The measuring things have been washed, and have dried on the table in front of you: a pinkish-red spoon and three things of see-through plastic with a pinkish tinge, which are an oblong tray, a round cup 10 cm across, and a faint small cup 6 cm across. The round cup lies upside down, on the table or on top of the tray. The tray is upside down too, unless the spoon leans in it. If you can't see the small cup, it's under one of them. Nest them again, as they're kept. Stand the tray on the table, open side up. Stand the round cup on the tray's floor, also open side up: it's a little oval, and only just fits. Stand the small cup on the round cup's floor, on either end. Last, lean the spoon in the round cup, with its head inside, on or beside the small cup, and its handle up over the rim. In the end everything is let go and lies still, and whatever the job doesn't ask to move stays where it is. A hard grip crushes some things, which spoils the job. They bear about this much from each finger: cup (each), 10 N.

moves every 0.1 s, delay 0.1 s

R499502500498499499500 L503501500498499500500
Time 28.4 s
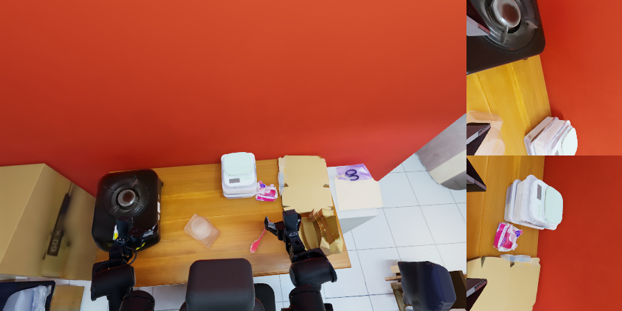C562 R546769323485558580598499519107e567764213 L407773317519559578597498478107e412761203

R499503500495498499500 L506502500495499501500
R497505501490497497485 L515502501491498502500
R496505503486496495485 L520504502491499502500
R505504502488498495489e560482547 L517498504493500501500
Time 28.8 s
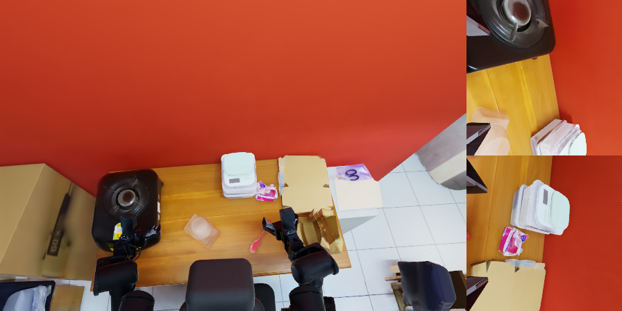C562 R543772323483564575597499523095e572764221 L412775316516568571598497481107e409762209

R506505501482495493482e569471563 L517499500488498502500e433471535
R509501501485497494485e561471551 L514503500487496502500e428467534
R509504501479495492489e569456562 L519502497478493504500e413453554
R509509501474494490482e570442570 L528498494471491505500e402435571
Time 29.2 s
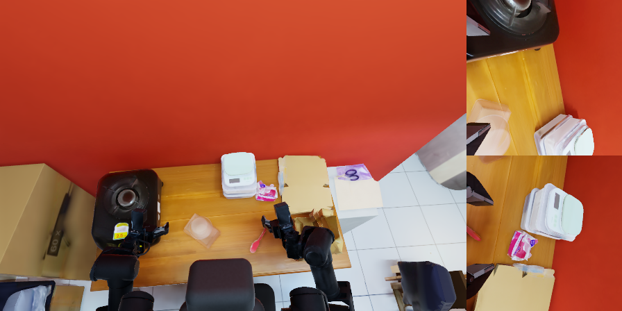C562 R540774322482575563596499529078e587756237 L418780319516572567598497480107e402761217

R509514501470493488484e560434575 L535496490463488506500e402423589
R510516502471493486474e539437572 L537499484454485508500e413419604
R508512507477493487482 L531506476444481510500e426413616
R500508506482493492478 L520520469436477515500e441407620
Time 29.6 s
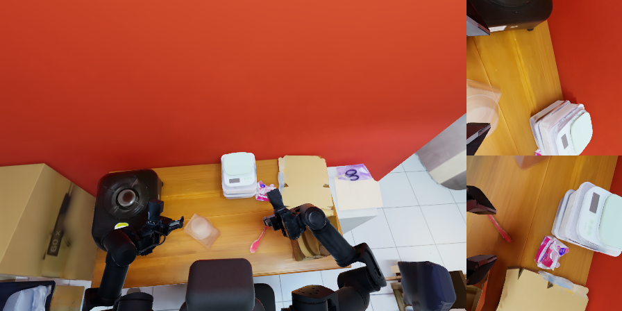C562 R541780320489596527592499540050e601738260 L439776326524574563596490474107e390753232

R498506506485494494486 L509534464432475520500e460406620
R497504505489496495488e496475531 L499547465435475525500e481420607
R500502505494497496494e498478523 L493555470442476527500e501437590
R501499504498499498500 L494554478455479525500e513458569
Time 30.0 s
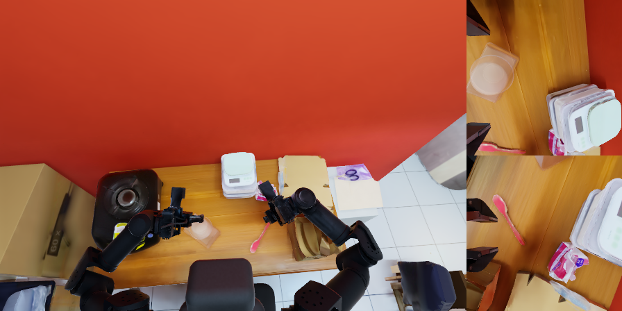C562 R540783321494599510589500546035e600730273 L454780322522592532597482487107e383741255

R501499503 L501547487470484521500e520476551
R500500501 L507530496486492512500e518488532
Re506486504 L511515500497498504500
Re506486504 L505505502
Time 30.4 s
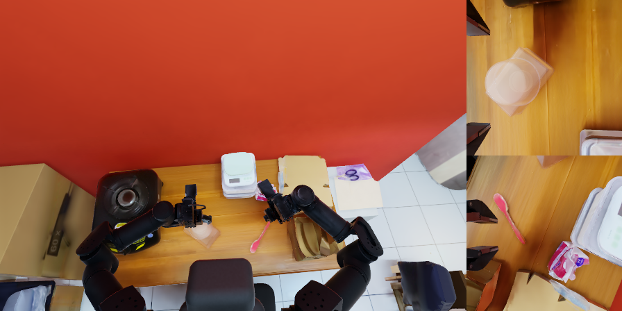C562 R539783321495600508589501546034e600727275 L457795318500600500600500507107e388732272

R503497502 L502502500e501497503
Le499496502
R499502498
hold
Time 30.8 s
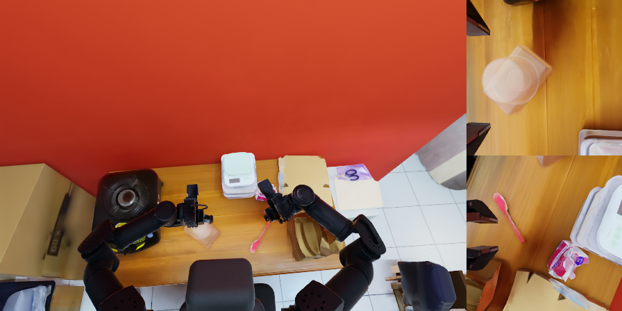C562 R540783322496599509589500546034e601724276 L457796318500600500600500507107e389732273

hold
hold
hold
hold
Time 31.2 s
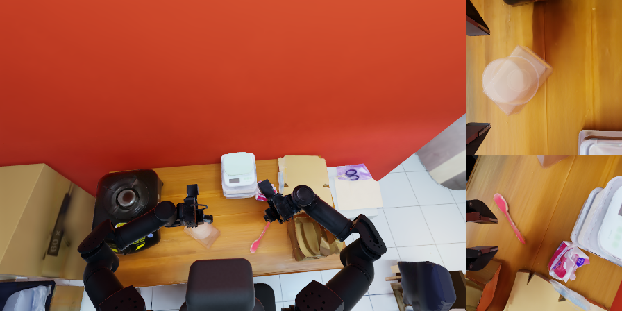C562 R540783322496599509589500546034e601724276 L457796318500600500600500508107e389732273

hold
L501506499499501500500
L502513499
L503521499500503500500
L503524497500503500500e503495506
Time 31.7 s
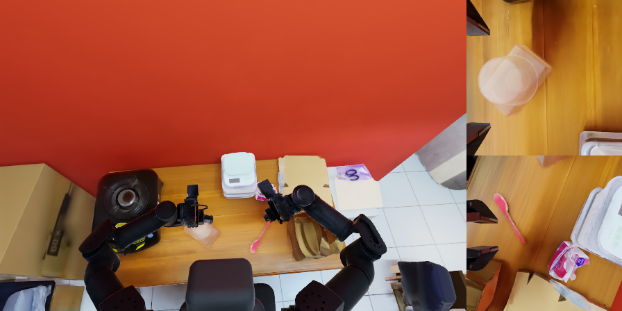C562 R540783322496599509589500546034e601724276 L458800318500600500600500506107e389732274

L502522497e502493508
L498512500500502501500
L499510501
L501510500
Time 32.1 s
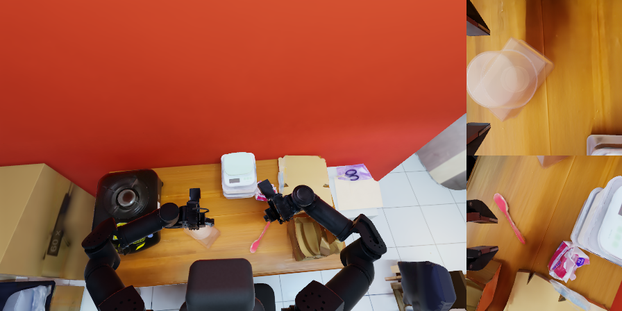C562 R540783322496599509589500546034e601724276 L458807317501600500600499504107e390731275

L501510499
L501509498e502495505
L501508499e502494506
L500505501
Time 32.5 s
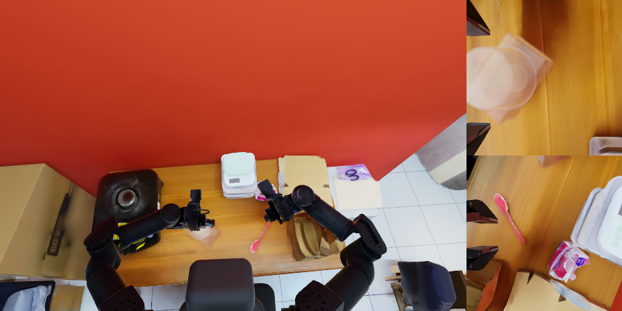C562 R540783322496599509589500546034e601724276 L459810317501600499600499504107e391731276

L500505501
L501505500
L501506500
L501505499
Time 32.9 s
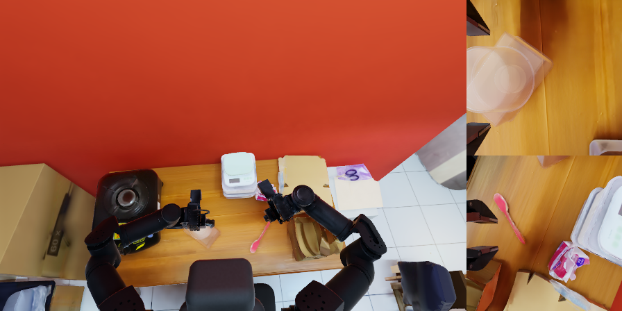C562 R540783322496599509589500546034e601724276 L458812317500600500600500504107e391730277

L501503499500500500480e501496504
L501501499500500500480e500495504
L500499500500501501484
hold
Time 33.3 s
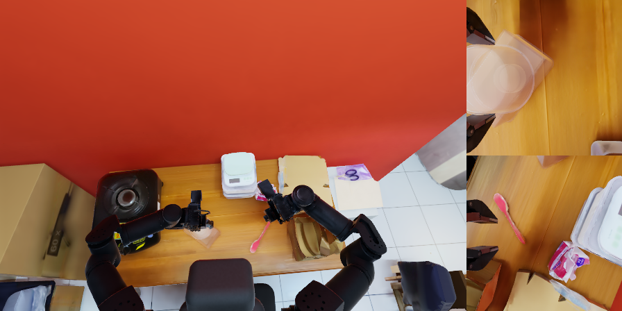C562 R540783322496599509589500546034e601724276 L459813317500600500600500504090e391729277

hold
hold
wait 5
L500496500
L500492500
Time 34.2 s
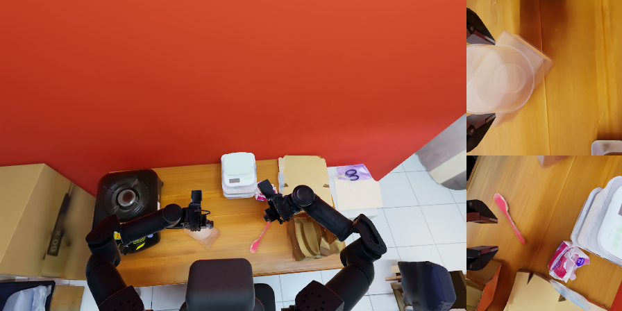C562 R540783322496599509589500546034e601724276 L459812317500600499600500503089e391729278

L497484498
L494479496
L486480489
L480483481
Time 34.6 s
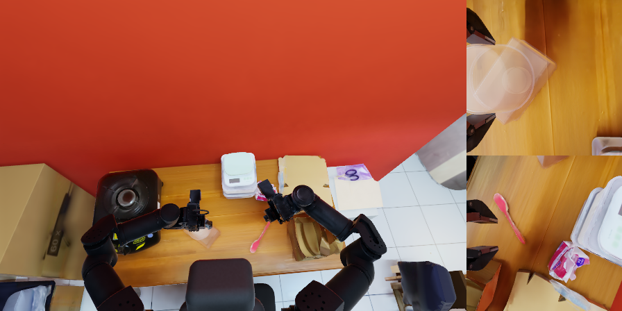C562 R540783322496599509589500546034e601724276 L457806315500600499600500503089e388727276

L470493470e468484475
L464501462e465484468
L459508459
L461511458
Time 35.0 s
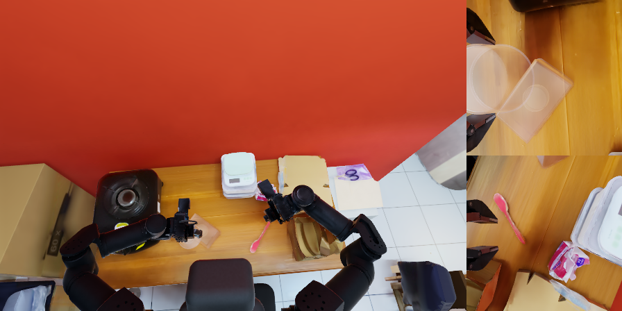C562 R540783322496599509589500546034e601724276 L445804303500600500600500503089e377721266

L468518464
L474524470
L484530480
L491534487
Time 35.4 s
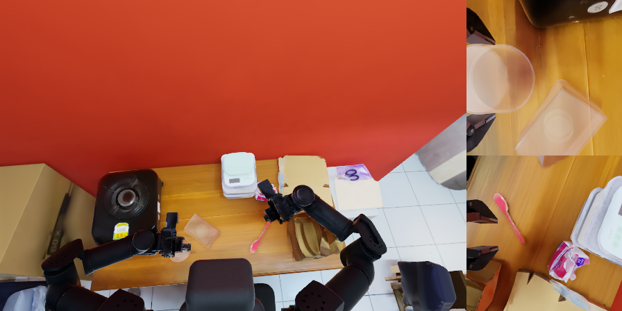C562 R540783322496599509589500546034e601724276 L433813290500600500600500503089e370719255

L496532494
L499528496
L500520498
L500513498
